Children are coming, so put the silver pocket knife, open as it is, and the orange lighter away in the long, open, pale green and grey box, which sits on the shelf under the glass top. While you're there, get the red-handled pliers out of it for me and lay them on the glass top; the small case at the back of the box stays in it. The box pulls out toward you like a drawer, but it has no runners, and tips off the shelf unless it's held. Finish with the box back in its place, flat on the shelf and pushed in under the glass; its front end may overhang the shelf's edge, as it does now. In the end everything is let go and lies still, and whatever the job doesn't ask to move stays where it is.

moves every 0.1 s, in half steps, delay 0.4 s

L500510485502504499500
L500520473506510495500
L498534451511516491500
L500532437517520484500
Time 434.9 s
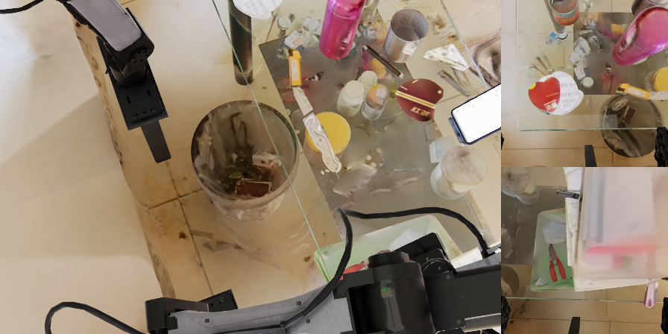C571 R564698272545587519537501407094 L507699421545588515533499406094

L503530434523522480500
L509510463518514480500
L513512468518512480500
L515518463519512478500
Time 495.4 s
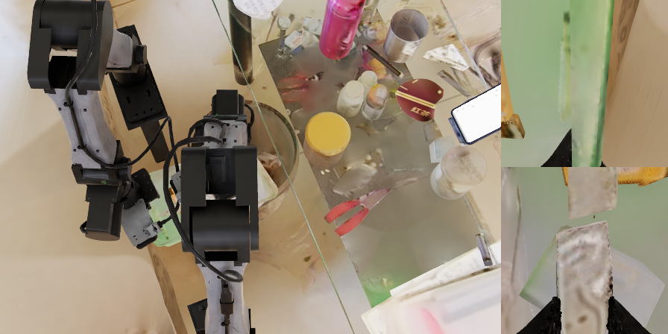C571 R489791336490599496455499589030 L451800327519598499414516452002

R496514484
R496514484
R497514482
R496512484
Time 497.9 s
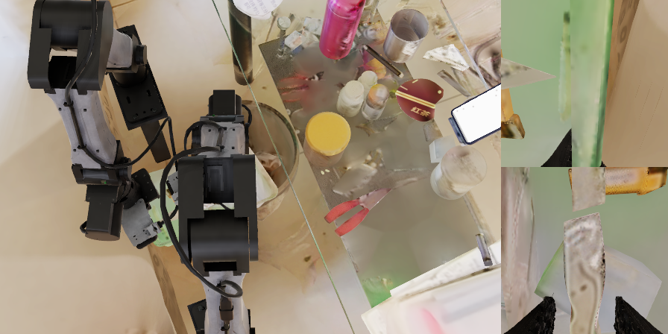C571 R489784335490599497457499590039 L451800327519598499414516452002

R533422466496516499500 L527492502499508504498
R542408462498520499500 L535490500499508504498
R534422470500516500500 L523488498497510503498
R534424468501518498500 L527486493495512503498
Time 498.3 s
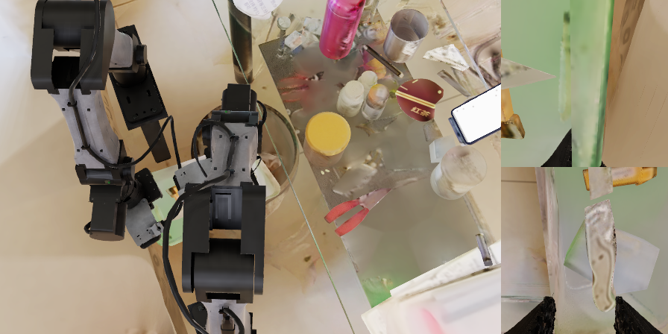C571 R493774331490599496462499593039 L452800327519598500414516451002

R538426461501522496500 L534482489494514505498
R548416456503526497500 L548480487493512504498
R537430467504520495500 L536482485493512502498
R540434464504522495500 L536482477491514502498
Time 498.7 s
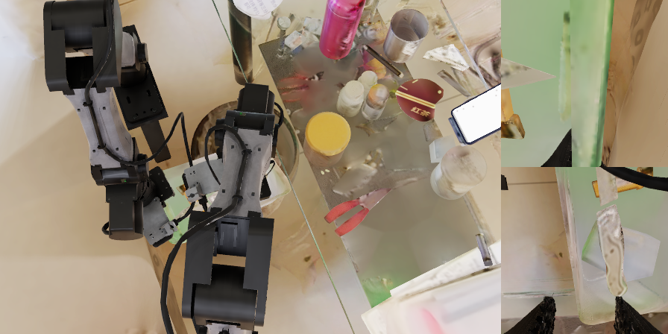C571 R498764326489599498471499596039 L458800328518598502413516453002

R547436460504526493500 L544482471491514502498
R556434458507530492500 L552480465491512502498
R562430453510534488500 L565480456490512499498
R562430451512534487500 L570482454492516500498
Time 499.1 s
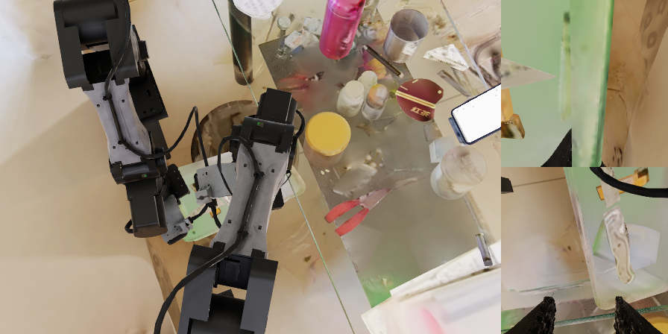C571 R504756322489599502482496598039 L465799330516599502412515455002

R554442457510530488500 L556488464496514501498
R555444456510532488507 L557496469499514502498
R558444452508534488507 L556500471501514502498
R552448459507530490500 L550500473501514502498
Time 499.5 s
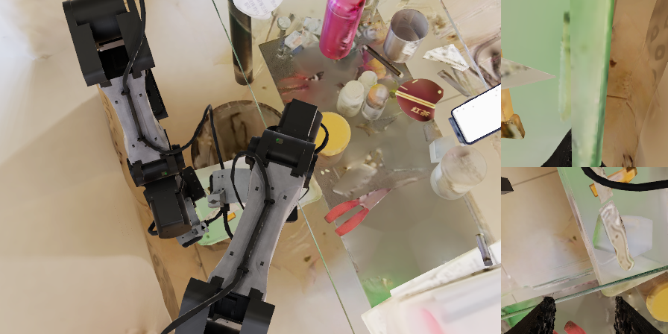C571 R512748316493599509499491600039 L475797326517599498412514455002

R554442457510530488500 L554496464498512501498
R559436457512532487500 L556496458498512501498
R553442461512528487500 L549498460498510501498
R553438461512528487506 L553498455498508501498
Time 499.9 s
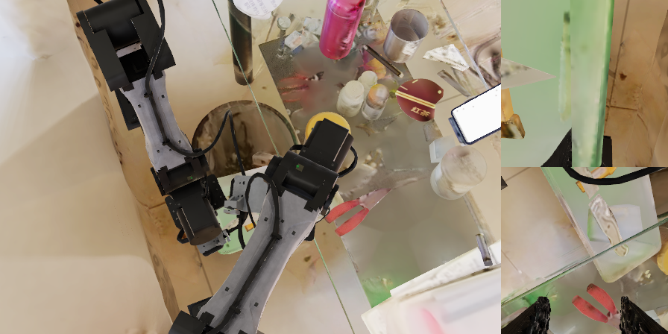C571 R521742310499599515516485598045 L485797322517599498411515458002

R554438459512530487506 L554500451499506502498
R549442462512526487500 L547500453
R549438462514526487500 L549500448498502501498
R552436459515528486500 L547500447
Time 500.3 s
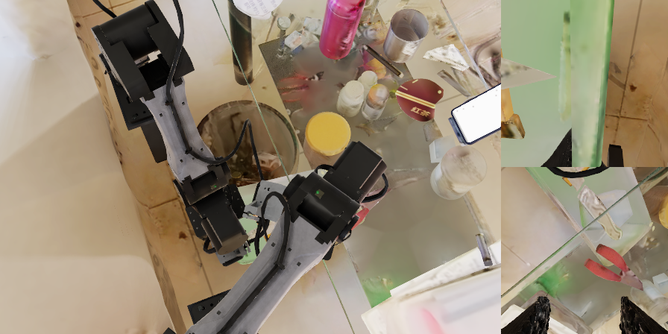C571 R529736304505598520532479593048 L493797318517598498410515460002

R546440465514524487500 L539502451
R545438467514524487506 L542504448498500501498
R547434466517524486506 L543504446498498501498
R542440469514522487500 L537504451
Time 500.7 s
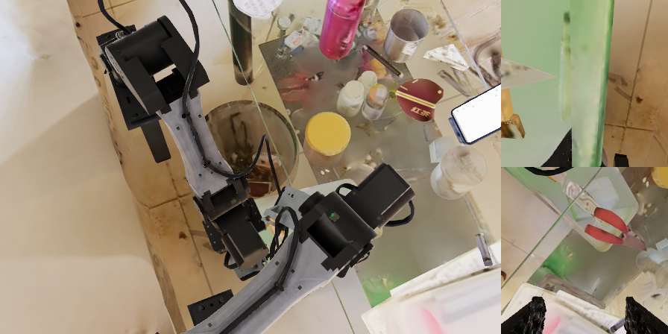C571 R538729298514596523548473584051 L501798311517598499410515460002

R545440467515524486500 L540506447498496501498
R547438466516526488500 L542508450
R544442469514524487500 L538508455499496502498
R551440469514524487506 L540514457498494499498
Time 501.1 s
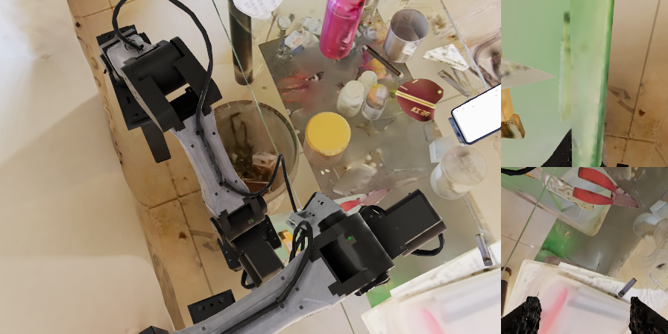C571 R547723292522594526560466572056 L508799303518598498410516459002

R553442470516528488506 L541518460499494502498
R548450472513524491500 L535518466498494499498
R537456480513520491500 L541522468498494499498
R528462489511514491500 L539522474500494500498
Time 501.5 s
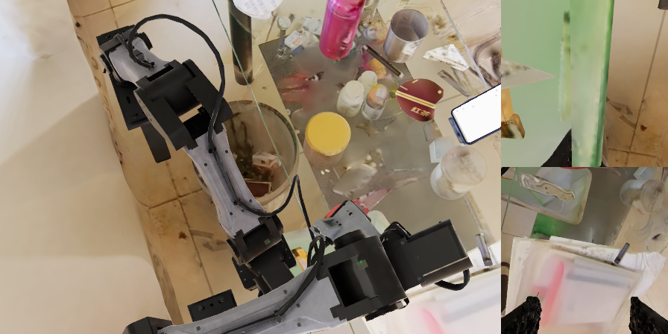C571 R553716286531591528567459562059 L514801296518598499411516458002

R523466492509512492500 L538516471498494499498
R518470497507508492500 L540512483
R515474500506504493500 L537506496
R511476499504504493500 L535502496
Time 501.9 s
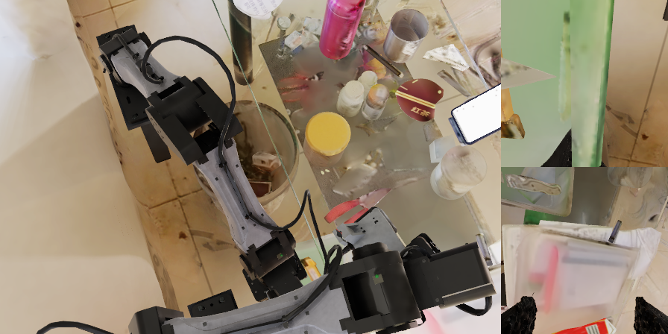C571 R559712282535590528573456552062 L518804292517598500411516457002

R511476499504502493500 L534502497
R511476499504502493500 L528502498
R511476499504502493500 L524502495
R508482500502502494500 L524502495
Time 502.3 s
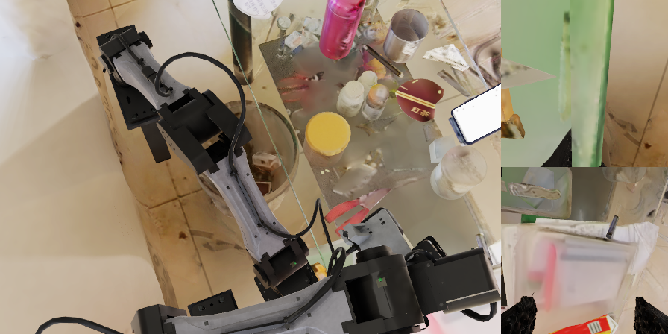C571 R560711281536589528574455549062 L524807290518598500413516454002

R504490501 L519502493
L521502494
L520504495
L519504493
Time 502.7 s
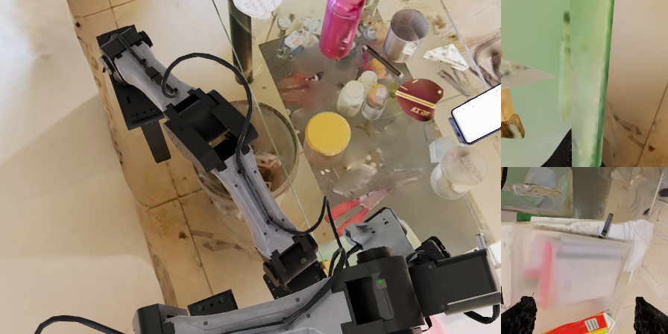C571 R561709281538588529573452548062 L528807291518598501413516453002

L514504494
L509504492
L507504492
L507504492
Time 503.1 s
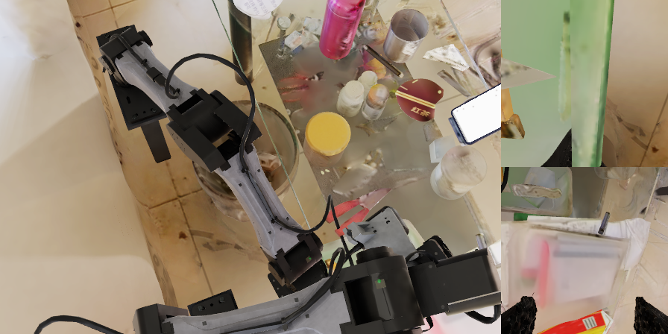C571 R561708281539587529573452548062 L529807292518598501413516453002

L507504492
L505504491
L504502493
L502502494
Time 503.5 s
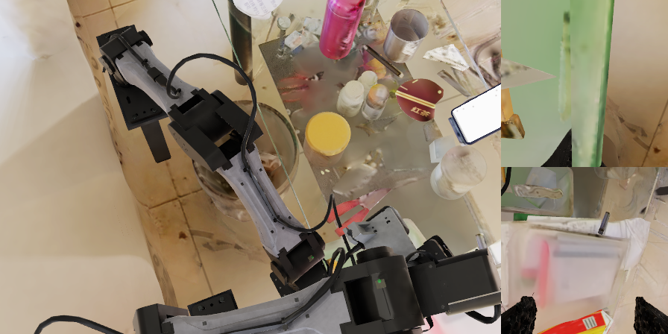C571 R561708281539587529574452547062 L530807292518598501413516454002

L501502496
hold
hold
L502502501499500496540
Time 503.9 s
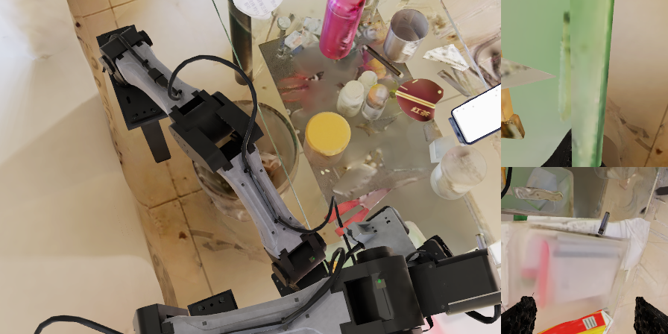C571 R561708281539587529574452547062 L531807291518598500412517455002

L502504501498500491540
L506504502498502477538
L505504504500504465514
L513488500499508452507
L528454481493510440500
L538426461485516431500
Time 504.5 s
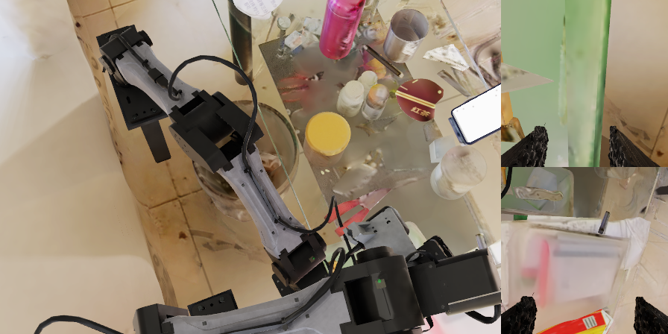C571 R561708281539587529574452547062 L531808291519598500412517455043

L545414455481518430500
L547412453479518429500
L546414457481518430500
L543416460483520430500
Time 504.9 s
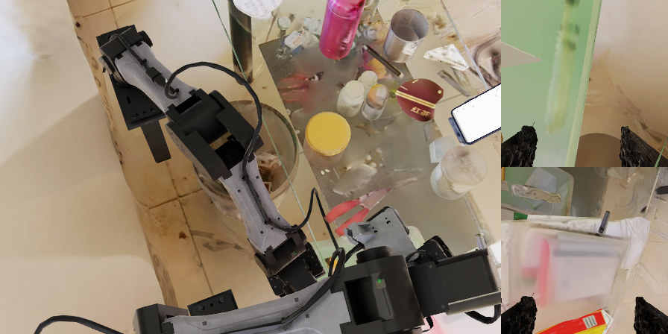C571 R561708281539588529574452547062 L529816298535594503415533460053

L543414460483520430500
L547410462485520429500
L549410462487520430500
L546416465490518435500
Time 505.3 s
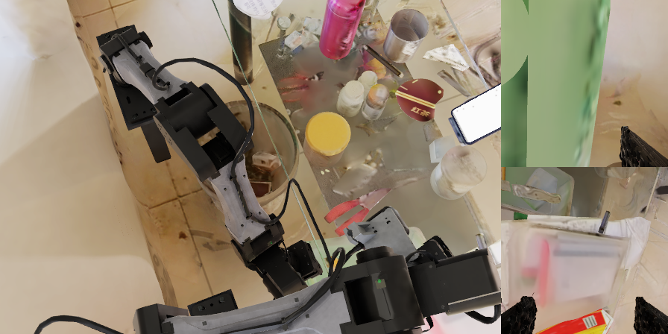C571 R561708281539588529574452547062 L533814297557582495422553467053

L539432474493516440500
L532452484498510451500
L525462493499504462500
L524462497498500470500
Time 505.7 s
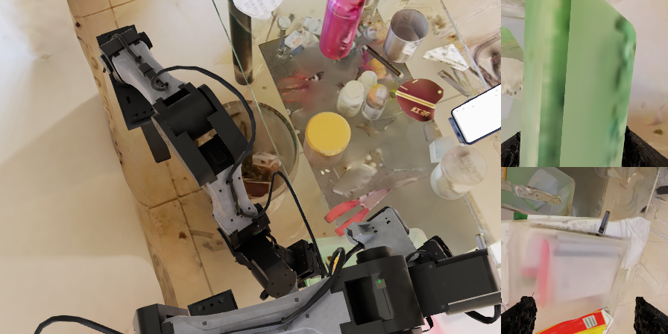C571 R561708281539588529574452547062 L539808294576564484435571474053

L519458493495498476500
L521460494494496477500
L524462497494494477500
L526464497494494479500
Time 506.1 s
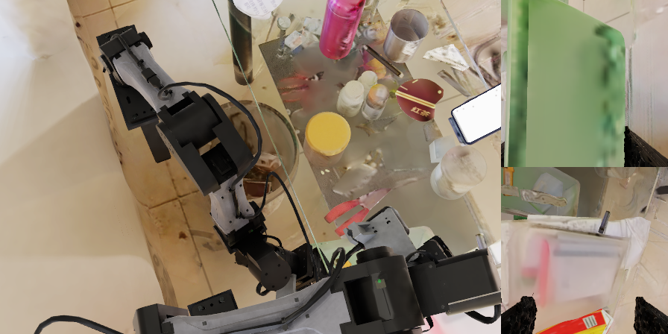C571 R561708281539588529574452547062 L542807292583553480444581481053

L522462496493494481500
L520460495490492483500
L517460492490492485500
L515460492487494486500
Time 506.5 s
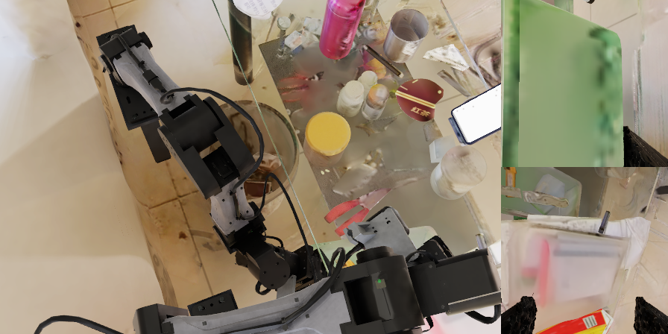C571 R561708281539588529574452547062 L543807292585549480447583483053

L512462493489494486500
L510464495489494486500
L509468496491494489500
L506474495492496491500
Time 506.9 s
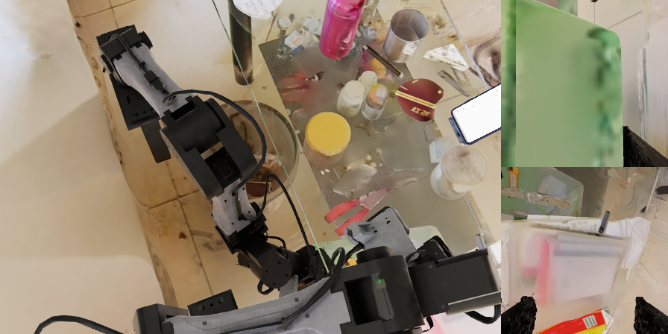C571 R561708281539588529574452547062 L544807292585548480449584484053

L501482496495498494500
L501486496
L501488496
L501490498
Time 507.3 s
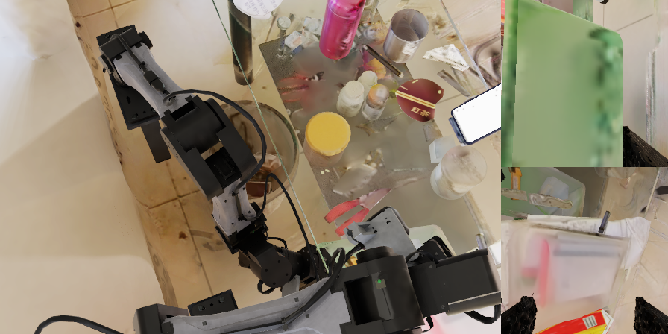C571 R561708281539588529574452547062 L545804292588544481453586480054

L501490498
L501492498
L500494500
L500494500
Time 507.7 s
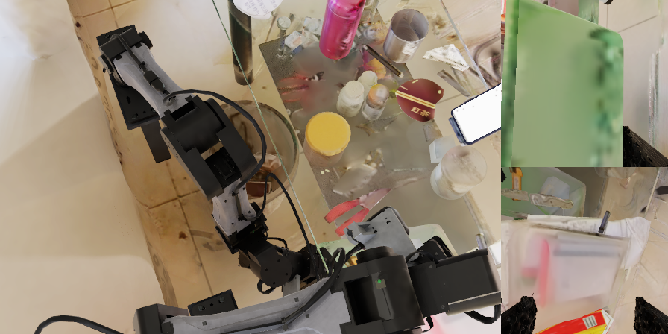C571 R561708281539588529574452547062 L546804292588543481453586480054

L500496500
L501494498
L501494498
L501494498
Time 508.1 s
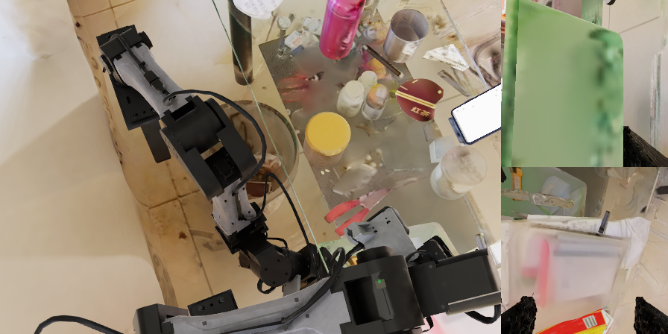C571 R561708281539588529574452547062 L546803292588543481454586479054

L501494498
L502494499
L503494497
L504498499
L507500498
L511504499
L513508500
L511508499
L513514500
L515520500
L513522500
L513526498
L509534498
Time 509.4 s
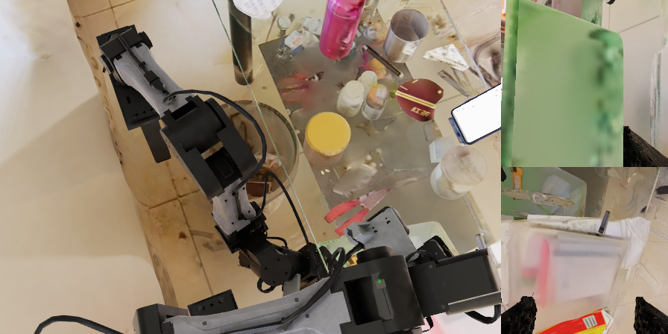C571 R561708281539588529574452547062 L546803293589543481454586479054

L506536500501502502508
L504538501501502502508
L503538503
L500544506505502506500
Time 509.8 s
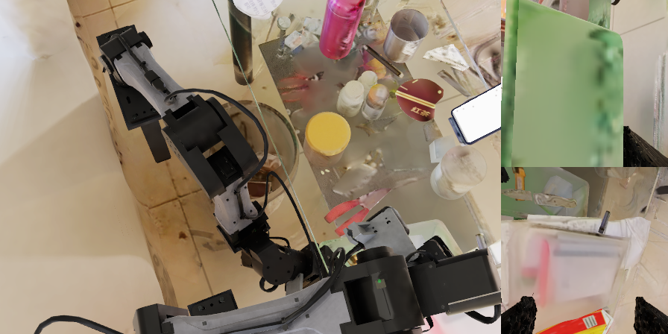C571 R561708281539588529574452547062 L547802293589541481455587477054

L497550510506502508500
L497552512508502509500
L495548511508502509508
L496532507507504506508
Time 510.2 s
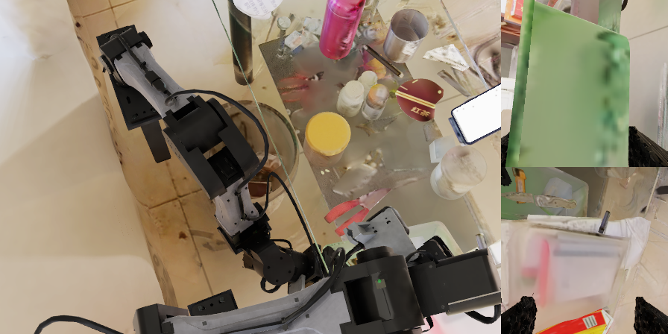C571 R561708281539588529574452547062 L548800291590538480458587475061

L496516499503504505505
L498506493
L495506494
L495506496
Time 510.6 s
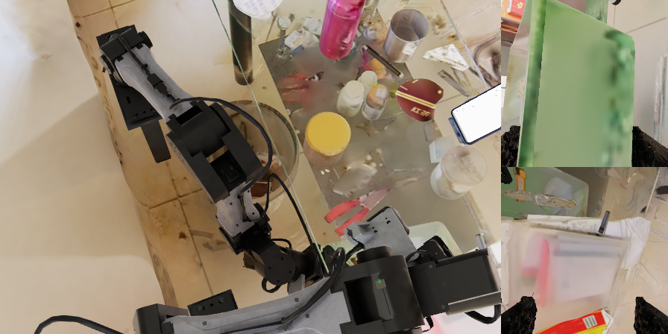C571 R561708281539588529574452547062 L548806294590541482456587477069

L494506498
L496506499
L496506501
L498504501
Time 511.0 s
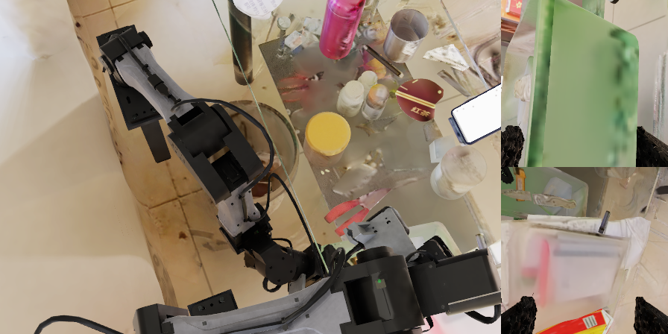C571 R561708281539588529574452547062 L549806293589541481456587477069

L498504501
hold
hold
hold
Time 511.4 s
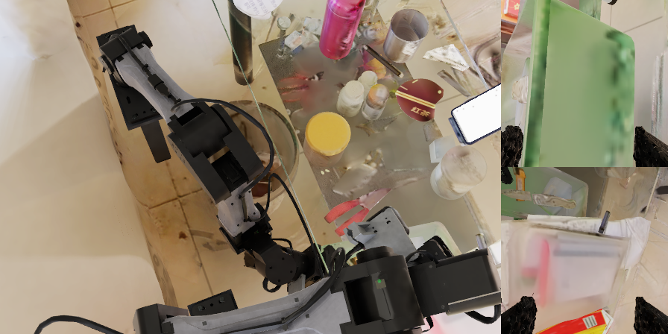C571 R561708281539588529574452547062 L548806293589541481455586478069

hold
L487494502500500500506
L474488505500500500506
L452480513500500500505
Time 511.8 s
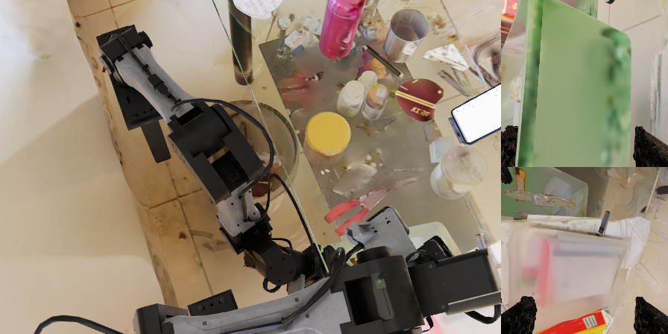C571 R561708281539588529574452547062 L548807293589542481454586478069

L438464519
L432438520492498493500
L438422521486496490500
L459424519485494487500
L470428523483492487500
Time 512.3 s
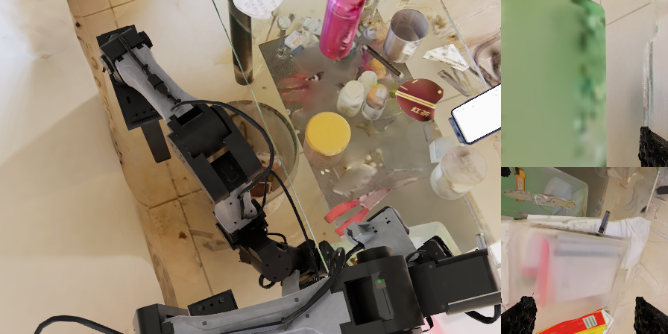C571 R561708281539588529574452547062 L542811298586547483450585484076

L479430521483492487500
L480432519483492487500
L484432512483492487500
L488436507483492487500
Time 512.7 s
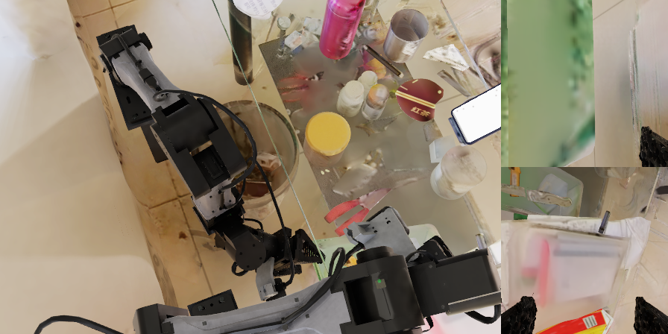C571 R561708281539588529574452547062 L533807302585549481449585486077

L491442502483492487500
L495444503483492487500
L495446503485492487500
L494444505485492487500
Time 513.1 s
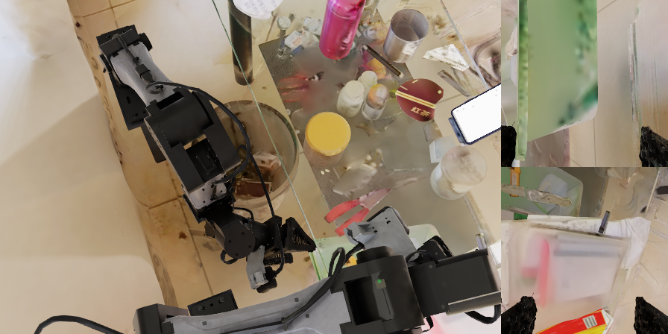C571 R561708281539588529574452547062 L528805307586548481449585486077

L493444502485492487500
L494444500484494489500
L498448499484494489500
L503450497486494490500
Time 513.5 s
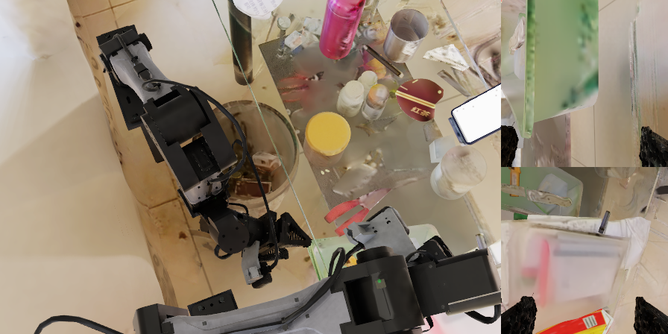C571 R561708281539588529574452547062 L526804309586548482449585485077

L504452493486494490500
L504454493486494490500
L504456493486494490500
L504458495486494490500
